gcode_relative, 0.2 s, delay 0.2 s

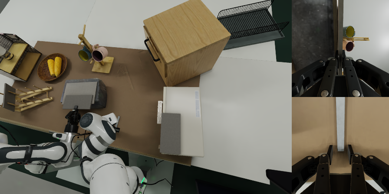R 287 -218 15, 0 -1 -100, -5 -100 1, 34. L 368 30 130, 99 17 -3, 3 1 100, 9. Camera 255 -583 921, 30 20 -93, 20 -97 -15

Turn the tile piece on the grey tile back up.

T1 G91 G1 X0.2 Y-0.3 Z-0.2
T2 G91 G1 X-0.2 Y-0.1 Z-0.3 A0.2 B0.0 C-0.3 S0.3
